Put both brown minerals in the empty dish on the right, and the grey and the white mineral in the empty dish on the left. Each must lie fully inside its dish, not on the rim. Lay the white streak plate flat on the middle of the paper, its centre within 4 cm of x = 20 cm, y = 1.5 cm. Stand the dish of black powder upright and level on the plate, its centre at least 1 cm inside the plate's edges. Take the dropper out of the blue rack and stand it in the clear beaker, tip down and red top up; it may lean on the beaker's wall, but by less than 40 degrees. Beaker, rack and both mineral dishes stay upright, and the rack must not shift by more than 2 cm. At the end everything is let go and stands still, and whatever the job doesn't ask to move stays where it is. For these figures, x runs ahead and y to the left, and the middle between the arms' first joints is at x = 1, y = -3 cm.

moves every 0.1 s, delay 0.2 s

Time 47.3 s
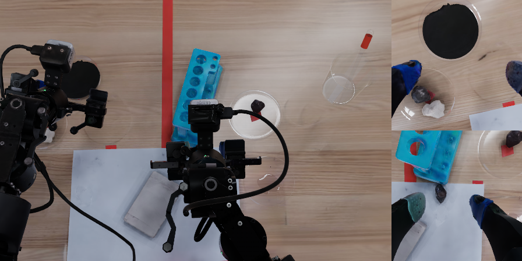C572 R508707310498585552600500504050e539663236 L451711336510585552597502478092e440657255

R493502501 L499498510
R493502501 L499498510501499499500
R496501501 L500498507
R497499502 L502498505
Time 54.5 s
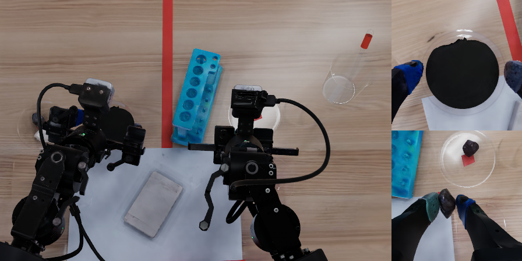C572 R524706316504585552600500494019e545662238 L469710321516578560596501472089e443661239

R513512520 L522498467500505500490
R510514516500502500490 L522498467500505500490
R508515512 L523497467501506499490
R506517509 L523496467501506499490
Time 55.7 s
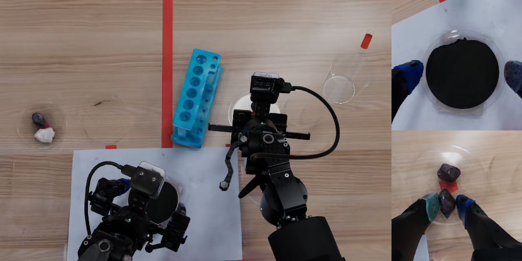C572 R532720326506585553599500490019e545662247 L488716291525579557591502458089e444658220

R499501502500500500521 L503501502500501500505
R498499503500500501517
R498499502 L503499501
R498499502 L503499502
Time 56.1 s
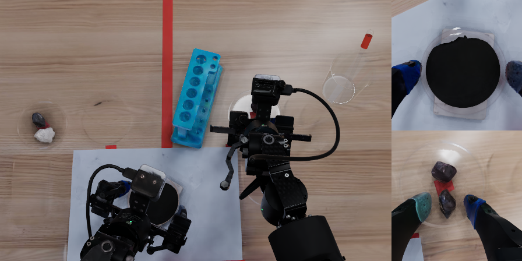C572 R533722326507585552599498489038e545662248 L488719291525579556591502458092e445659220

R498500502 L503499502
R498499502 L503499502
R498491501 L500491497
R498481501 L498483491
R498466502 L496468490
R500459500 L495460490
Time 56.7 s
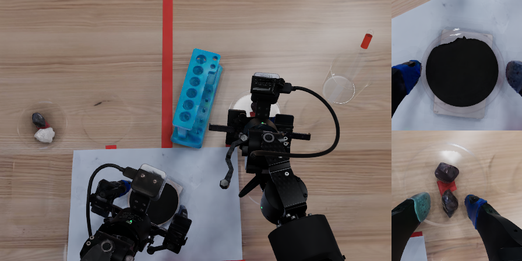C572 R532719326506585552599500490039e545662248 L488717291525579556590502457092e444658220

R501452494502499500523 L486452503
R502450487502499500523 L476453510
R502465486501499500540 L475467513
R500478492502499501532 L483481509
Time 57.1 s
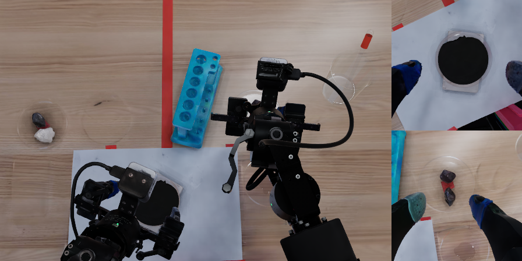C572 R533703324506585552599499489055e549661246 L484702289525579555590501457092e439655216

R501488492500500501519e495502491 L488491505
R502491493e492503492 L490492505
R500492495 L492494504
R500494496 L493494504
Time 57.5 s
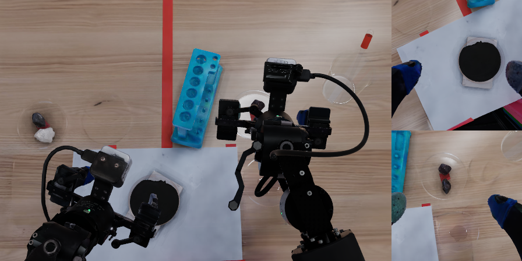C572 R534694320506585553600499490092e552661242 L477695292525579556591501458092e434652217

R500494497 L494494504
R501494497 L494494504e500499499
R502494497 L494494504e500499499
R502496498e495501496 L496495503
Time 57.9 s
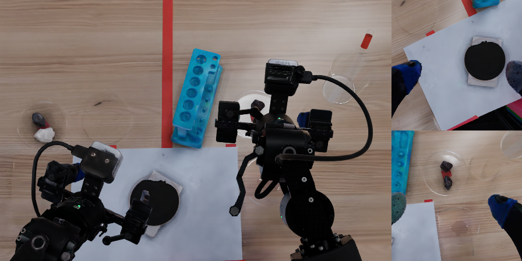C572 R533692319505585553600500491092e551661241 L475694292525579556591501458092e432651218

R502498499e494502497 L500497501
L501499500
hold
hold
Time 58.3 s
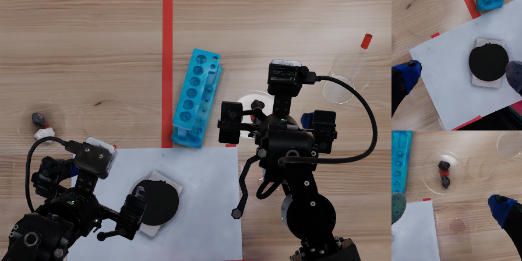C572 R534690318505585553600500490092e551661240 L473692294525579556591502458092e432651218

hold
hold
hold
hold
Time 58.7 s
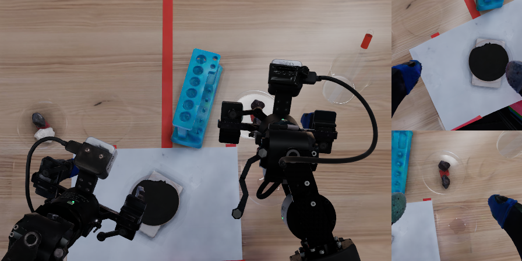C572 R534690318505585553600500490092e550661240 L473693294525579556591502458092e432651218

hold
hold
hold
hold
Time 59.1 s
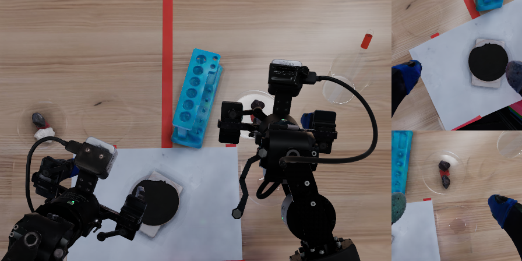C572 R534690318505585553599500490092e550661240 L473692294525579556590502457092e432651218

hold
hold
hold
hold
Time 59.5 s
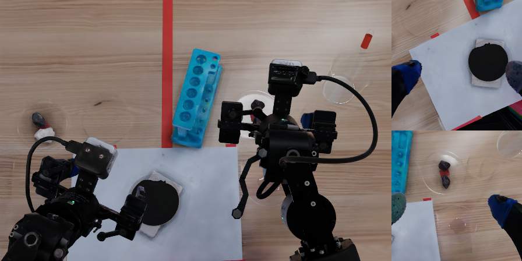C572 R534690318505585553599500490092e550661240 L473692294525579556590502457092e432651218

done
